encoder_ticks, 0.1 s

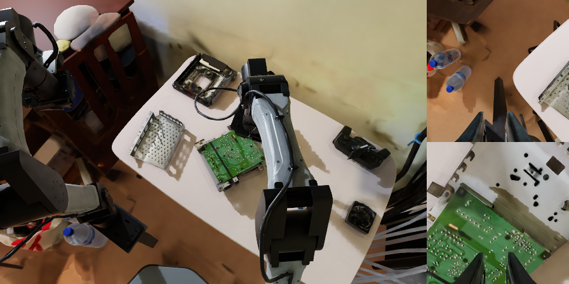R joints 37 129 119 -74 1 24, 374 32 106, 10 5 -99, 22 -98 -3, 19. L joints 51 76 77 -81 1 3, 155 431 211, 13 14 -98, 74 -68 0, 18. Camera 34 -71 789, 36 23 -90, 54 -84 0
2472,3521,3406,1210,2062,2327,19,2629,2908,2926,1127,2056,2086,18

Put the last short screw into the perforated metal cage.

2414,3546,3469,1149,2048,2354,19,2629,2908,2926,1127,2056,2086,18
